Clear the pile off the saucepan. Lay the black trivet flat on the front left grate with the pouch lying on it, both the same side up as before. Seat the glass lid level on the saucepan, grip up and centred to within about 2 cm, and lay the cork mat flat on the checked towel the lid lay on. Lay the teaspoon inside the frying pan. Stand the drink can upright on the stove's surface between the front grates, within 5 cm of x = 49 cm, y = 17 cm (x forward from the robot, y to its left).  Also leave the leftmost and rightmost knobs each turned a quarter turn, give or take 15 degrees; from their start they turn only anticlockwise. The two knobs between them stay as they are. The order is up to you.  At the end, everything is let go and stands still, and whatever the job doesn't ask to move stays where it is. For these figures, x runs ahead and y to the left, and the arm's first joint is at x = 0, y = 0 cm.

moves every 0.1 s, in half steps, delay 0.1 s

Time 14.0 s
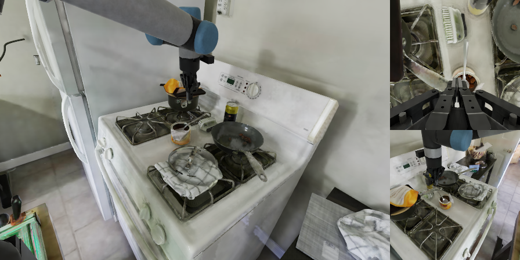C533 R504577430506600504549500413001

R559528495
R534516496
R520506496
R512502497
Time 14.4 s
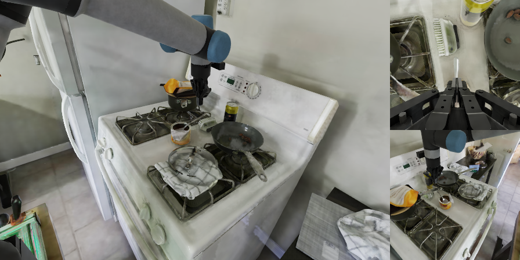C533 R511581429506600503548500413001

R507500496
R505500496
R503500497
hold
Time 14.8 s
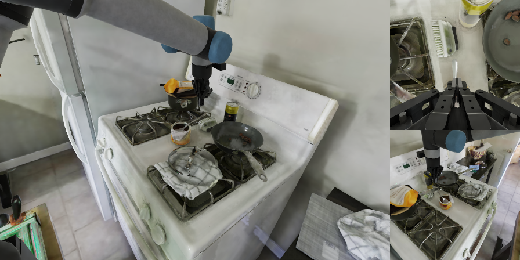C533 R512581429507600503548500412001

hold
hold
hold
hold
R499520502500500500527
